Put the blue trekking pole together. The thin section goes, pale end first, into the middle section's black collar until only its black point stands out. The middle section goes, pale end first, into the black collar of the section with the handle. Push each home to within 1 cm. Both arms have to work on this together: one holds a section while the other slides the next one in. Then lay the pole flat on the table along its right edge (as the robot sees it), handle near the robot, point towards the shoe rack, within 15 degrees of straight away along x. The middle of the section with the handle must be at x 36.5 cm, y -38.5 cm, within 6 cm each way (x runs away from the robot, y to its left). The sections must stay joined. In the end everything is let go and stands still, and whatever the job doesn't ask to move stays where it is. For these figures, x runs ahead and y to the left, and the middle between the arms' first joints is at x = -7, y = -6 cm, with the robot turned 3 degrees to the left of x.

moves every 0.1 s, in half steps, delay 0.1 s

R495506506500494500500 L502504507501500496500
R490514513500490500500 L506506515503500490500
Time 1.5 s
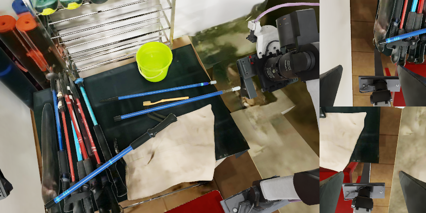C565 R565649334481588543592501538087 L402651262483589541591498542087

R478532528500476500493 L513514535507500478500
R467544542499464502493 L522518553514500466500
R456556549499452502490 L528520568519500456492
R449558549498446503494 L532516573521500453492
R458540531498456503500 L526508554518500464495
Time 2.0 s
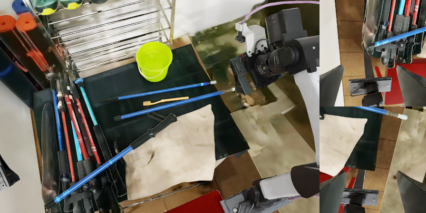C565 R562657341476589539586500551077 L404655269497590544589483541082

R458538531500456503493 L527506557520500462500
R454540540503452505493 L529506561522498459500
R459534529502460504500 L524508550517500465500
R457542532499458504494 L529516551515500461492
R452544539501454506494 L530516556518500458492
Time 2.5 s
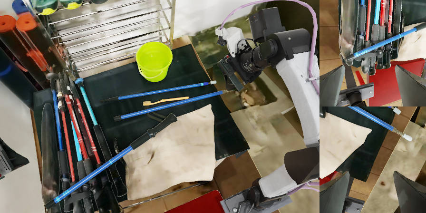C565 R556666348468589531571501570069 L408658279515584552584461539078

R457532532502460507500 L525512545513500464500
R454536535502456507494 L529514548512500459500
R451532543507452508494 L530514556517500455500
R456520539508460509500 L525510545514500463500
R453522544508458509493 L531512545512500459493
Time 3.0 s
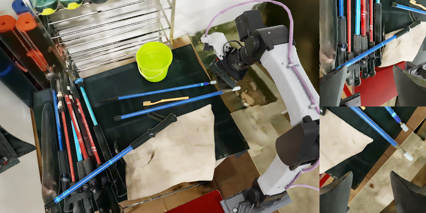C565 R551677354462590519553505584059 L411663289530574560574442535072

R448520553513454510493 L532510553517500455493
R453510544513462510500 L528506542514500463495
R450522544510458510494 L533512542512502456495
R446524552510454510494 L533510552514502453500
R454516543510460510500 L532506540511502460500
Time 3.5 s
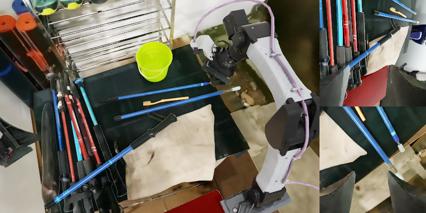C565 R545684362457589511534504594049 L413666299542561567561426530063

R453528537505458509494 L537510537509504456500
R451530540507456511494 L541506545512504456500
R452526541509462512500 L539504538511506460500
R453540534507462511493 L542510533506506457493
R451546533507460511493 L538508535509506456493
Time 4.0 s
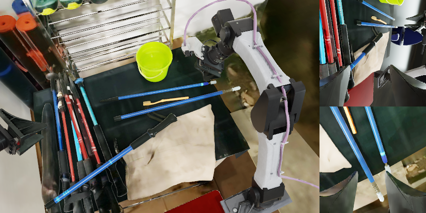C565 R540694370454589502512504599041 L416670308551545573545414522061

R449548536508460509500 L538508535507506455495
R448558533505460509495 L541512532503506451495
R451562533505462509495 L539512531501506453500
R451564533507464511500 L541512529500506452500
R463540522505472509500 L534510514492506458500
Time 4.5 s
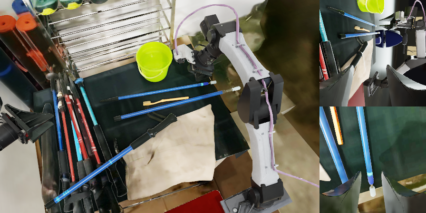C565 R534708377453588493491503600032 L419672318557525578530405508051

R470514509505482509500 L538516520491508453500
R475490506505488509500 L537520537501508450500
R478484506505492509500 L550530550498506445492
R478484506505494509500 L557546547481506437492
R479486504504494508500 L549544544476502443495
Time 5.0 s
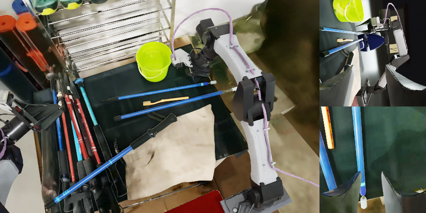C565 R532713378453588490483502598032 L424674328562501578513401491046

R479486501502496507500 L541530542476496456495
R479486504504496508500 L532520538481490470495
R479486504504496508500 L527512534490488484500
R480486502504496508500 L524512531495488491500
R480486502502496507500 L519516528498490493500
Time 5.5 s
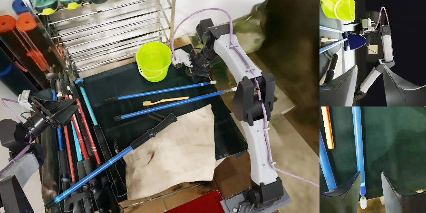C565 R532713378453588490482502598032 L432678334561495579493400500040

R482486501502496507500 L514518524498492496500
R480486502504496508500 L512518520498492496500
R479488504504496508500 L514514518500494497500
R480488500502496507500 L515512520500494497500
R480488500502496507500 L516514518498494496500
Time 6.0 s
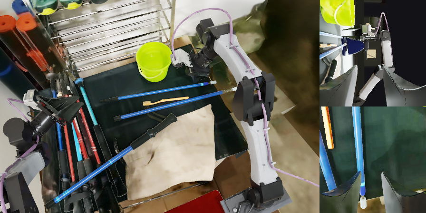C565 R532713378453588490482502598032 L435680338558494582491400500040

R480488500502496507500 L512510514
R480488500502496507500 L507506511
R482488501502496507500 L504506508
R483488502502496507500 L505508507
R488488503502498507500 L506506505
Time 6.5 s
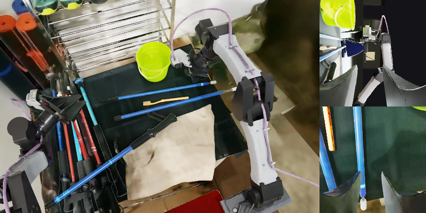C565 R531713378453587489482502598032 L436680339556494583490401500040

R491490505 L506508505
R493490505 L506508505
R495490503 L506508505
R493492505 L506506505
R495492503 L506506505
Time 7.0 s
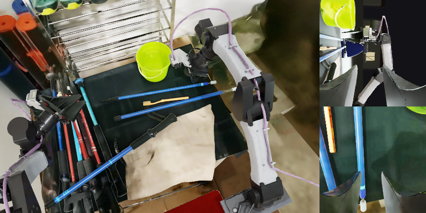C565 R530713378452587489481502598032 L436681339556494583490401500040

R495492503 L505504504
R495492503 L505504504
R495492503 L505504504
R496492505 L503502502
R496492505
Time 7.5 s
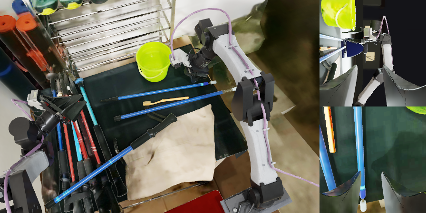C565 R530713378452587489481502598032 L436681340555494583489401500040

R496492505
R496492505
R496492505
R496492505
R496492505
R496492505
R496492505
R498492506
R498494506
R498494503
R499496502
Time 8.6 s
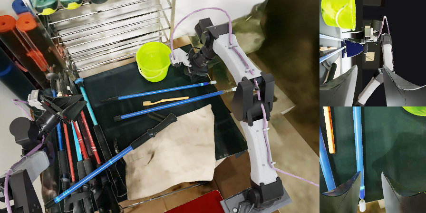C565 R530712378451586489481501598032 L437681340555494583489401500040

R499496502
R499506489
R500512477498498499500
R503510470
R499500476
R496492486
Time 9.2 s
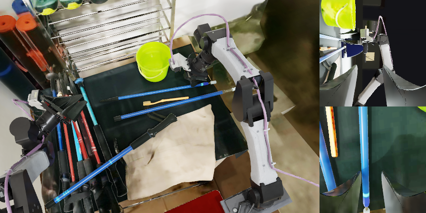C565 R530717375452586486481504598032 L437681340555494583489401500040

R498492486
R498494486
R500494487
R500494490
R497500490
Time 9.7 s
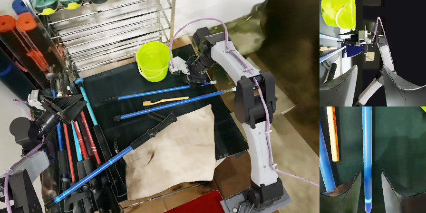C565 R529719374451586488480502598032 L437681340555494583489401500040

R497504490
R499502489
R501502488
R501502488
R501502488
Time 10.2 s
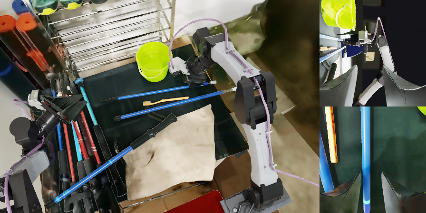C565 R529719374451586489479500598032 L437681340555494583489401500040

R501502488
R501502488
R501502488
R501502488
R501502488496502499469
R501502488496502499469
R503502490496502499485
R503502490497502498492
R502502491497502498492
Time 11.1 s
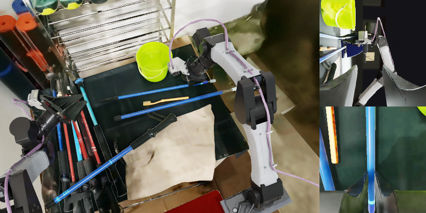C565 R529719374450586489479501598009 L437681340555494583489401500040

R502502491497502498492
R505492491
R503482490
R505454484
R509424479
R509388482510500503491
R507360491525498507491
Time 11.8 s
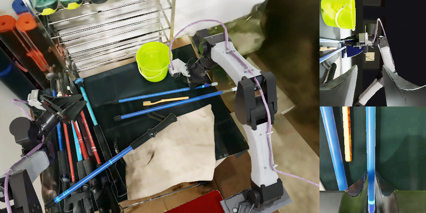C565 R530717369452587484480507598010 L437681340555494583489401500040

R507358498537492511491
R508376493541490512491
R509404495543486511491
R507416498543484511491
R508422499541484509491
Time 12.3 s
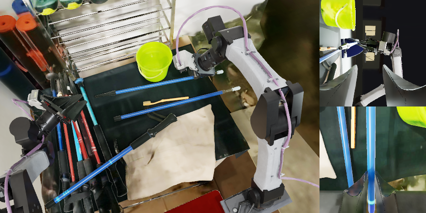C565 R530693368446584502476482595010 L437681340555494583489401500040

R508424499538484510491
R507438501529486508491
R507452501521490506491
R505472504513494506491
R503482502508496503491
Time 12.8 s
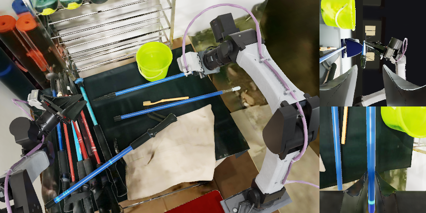C565 R531683368442581513469463588010 L437681340555494583489401500040

R503484502505498504491
R503482502505498504491
R504482501505500504491
R503482502505500504491
R504482501505500504491
R506482502505500504491
R506482502505500504491 L518502494
R503482502505500504491 L534504489
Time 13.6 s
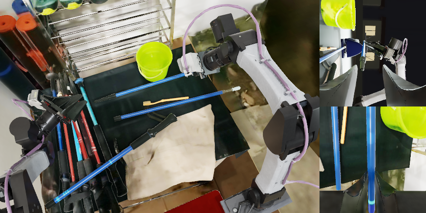C565 R531683368442580513468463587010 L437681340555494583489401500040

R503482502505500504491 L554506489499500502492
R506482502505500504491 L561510490497500500492
R506482502505500504491 L545500492499498502495
R503482502505500504491 L534492496
R503482502505500504491 L526488500503494502500
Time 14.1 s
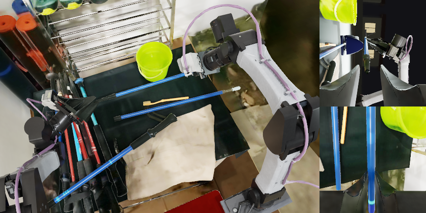C565 R531683368442580513468463587010 L447684340557495582489401502032

R506482502505500504491 L526486500503496502500
R506482502505500504491 L526488500
R503482502505500504491 L520488498
R503482502505500504491 L516488500
R506482502505500504491 L516488500
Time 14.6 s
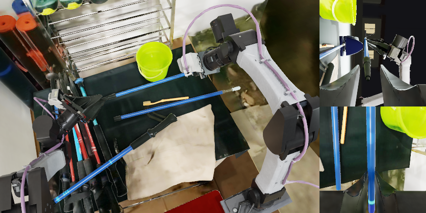C565 R531683368442580513468463587010 L452684341557494582488401501032

R506482502505500504491 L516488500
R503482502505500504491 L516488500
R503482502505500504491 L511488499
R506482502505500504491 L504488498
R506482502505500504491 L500488497
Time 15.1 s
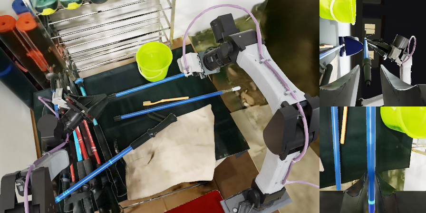C565 R531683368442580513468463587010 L455684342557494582488401501032

R505482504505500504491 L498488496
R503482502505500504491 L498488496502498504468
R503482502505500504491 L498488496502498504468
R506482502505500504491 L499486494502498504487
R506482502 L499484494503498502488
